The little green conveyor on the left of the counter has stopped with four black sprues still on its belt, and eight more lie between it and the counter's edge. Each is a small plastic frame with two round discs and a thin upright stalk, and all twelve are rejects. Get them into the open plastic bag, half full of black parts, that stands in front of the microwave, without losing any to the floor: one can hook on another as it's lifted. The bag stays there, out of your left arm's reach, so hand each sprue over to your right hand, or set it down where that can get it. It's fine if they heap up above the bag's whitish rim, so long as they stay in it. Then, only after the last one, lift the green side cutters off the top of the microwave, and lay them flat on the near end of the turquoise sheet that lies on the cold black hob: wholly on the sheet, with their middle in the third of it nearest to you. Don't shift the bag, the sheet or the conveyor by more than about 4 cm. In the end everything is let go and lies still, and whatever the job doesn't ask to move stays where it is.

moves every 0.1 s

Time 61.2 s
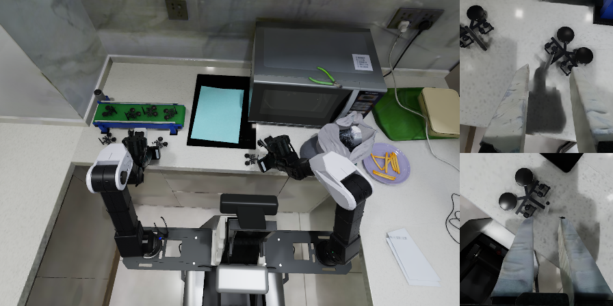C563 R530728362465576555585501553023 L417729375497563577600499505030

R494517507 L499517511499499499495
R496513505 L500512508
R497511504 L500510507
R497509505 L501509507500499499500
R497509504 L500509507
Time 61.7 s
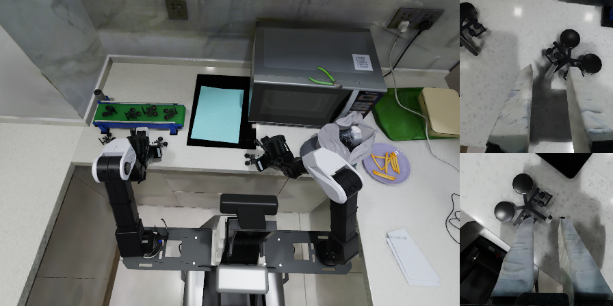C563 R528732365465576554585501553023 L417734378497564577600498506027

R498509503 L500508505
R499506502 L500505504
R498505503 L500505504
R498505503 L500505505
R498506503 L500506505501499499500
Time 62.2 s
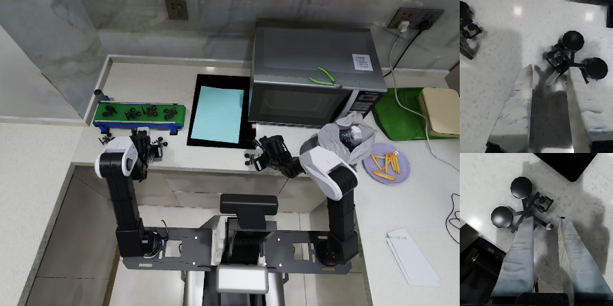C563 R528735366465576554585501553023 L416737380497564577600497506027

R498506502 L500505504
R499504501 L501504501
L501502500
hold
hold
hold
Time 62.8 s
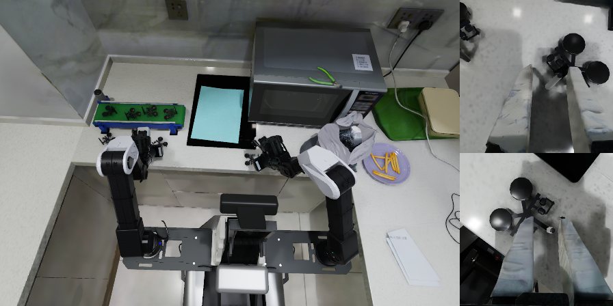C563 R527736367465577554585501553023 L416738381497563577600497507027

R500500500500499500476 L501500500499500500473
R500500500500499500476 L500500500499500500473
R501500500500500500490 L500500500500500500487
hold
hold
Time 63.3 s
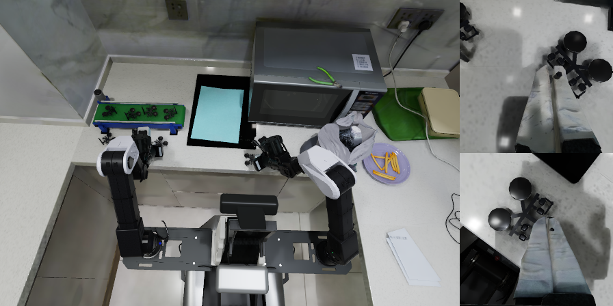C563 R527736367465576554585501553004 L417738381497563577600497507004

hold
R500493500 L500490500
R500487500 L500481500
R500480500 L500469502
R499472502 L500464503
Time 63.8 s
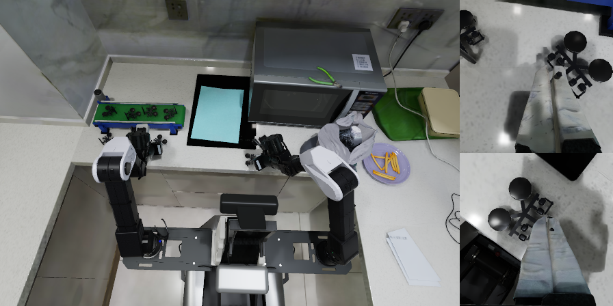C563 R528733366466578553584501553004 L417731381497565576600497507004

R498472503 L500467502
R498475502 L499470502
R499484501 L499483501
R499492501 L499492502
R500497501
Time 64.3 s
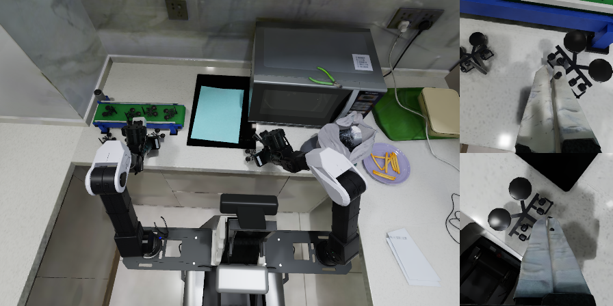C563 R527726366465577554584501554004 L417722381497563577600497507004

hold
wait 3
R508493502501502500497 L507501499500503500497
R515487503501504500497 L516502498500505500497
R524480504501506500497 L525503497500507500497
R528476505500507500497 L531503496500509501497
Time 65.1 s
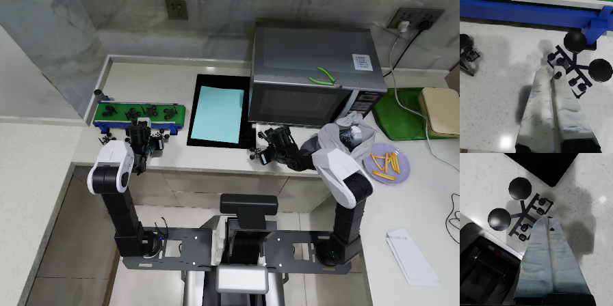C563 R533722367468577555587500550004 L423722381501563577600497501004

R530474506501507500497 L532503496500509501497
R530473507502507501497 L532502496501509500497
R530473507502508501497 L532502496501509500497
R530473507501508501497 L531502496500509501497
R529473506501507501497 L532502496500509501497
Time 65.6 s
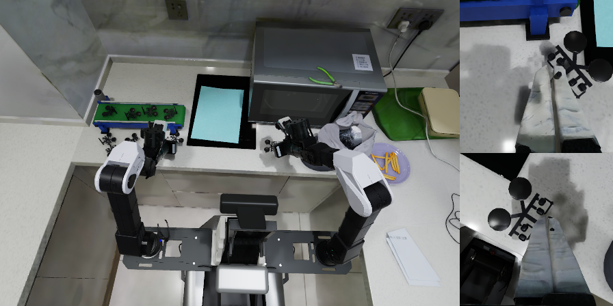C563 R546712369475577558592500540004 L436724379511563577599498487004

R530474506502508500497 L532502496500509500497
R530474506502508500497 L532503496500509500497
R530474506501507501497 L531503496500509500497
R531475506501507501497 L532503496500509501497
R532477506501508500497 L531503496500509501497
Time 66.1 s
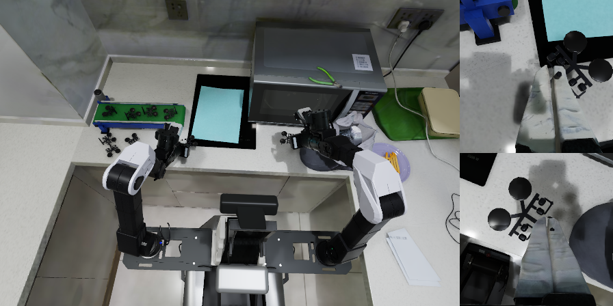C563 R561700371483577561596500528004 L452725377523563574596499471004

R533480506501508500497 L532503496500510500497
R534482506501508500497 L532503496500509500497
R536486505501508500497 L532502497501509501497
R536489505501508500497 L533502497501509501497
R538494504501508500497 L532503497501509500497
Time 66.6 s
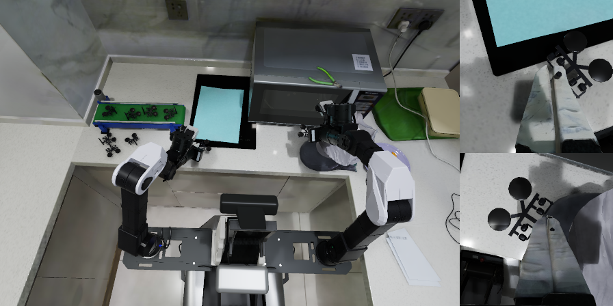C563 R577694373491577564599499516004 L467727375533563570590500457004

R538496504500508500497 L532503497500510500497
R539498504500508501497 L531503497500509500497
R538499504500508501497 L532502497500509500497
R539500504500508500497 L532503496500509501497
R538500504500508500497 L532502496501509501497
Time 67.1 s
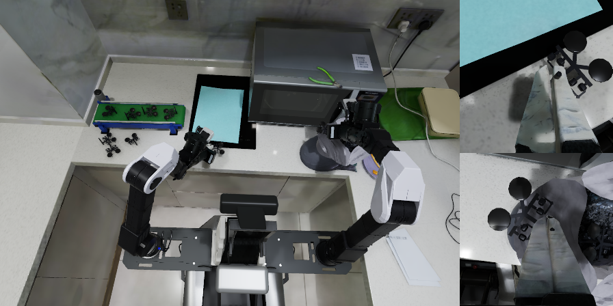C563 R595692374498576565600499504004 L481728373542563565583502445004

R539502504500508500497 L532502496501509500497
R539502504500508500497 L532503496500510500497
R539502504499508500497 L532503496500510500497
R538502504499508500497 L532502496500509500497
R538503504499508500497 L532503496500508501497
